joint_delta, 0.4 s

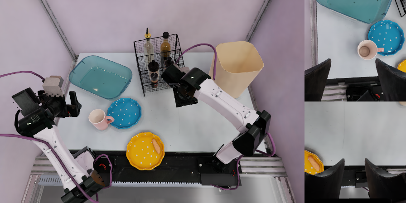R joints 46 88 92 -80 25 34, 228 -141 224, 46 -11 -88, 10 -98 18, 38. L joints 38 47 72 -70 33 28, 186 354 290, 81 -7 -58, -8 -100 1, 86. Camera -198 -23 943, 52 4 -86, 1 -100 -4

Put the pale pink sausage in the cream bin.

R601516421563455554499
